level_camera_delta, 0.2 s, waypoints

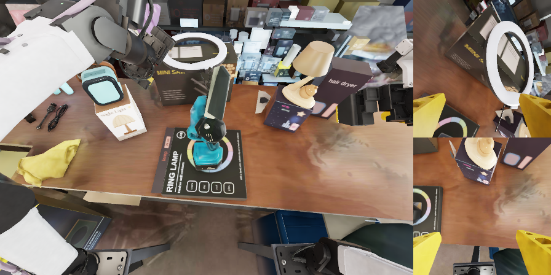R 345 248 220, 0 88 47, 100 0 1, 94. L -141 262 432, 9 66 74, 61 -63 49, 94. Camera 548, 1 84 54, 100 -1 0

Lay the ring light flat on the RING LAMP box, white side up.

L511508532506487490500
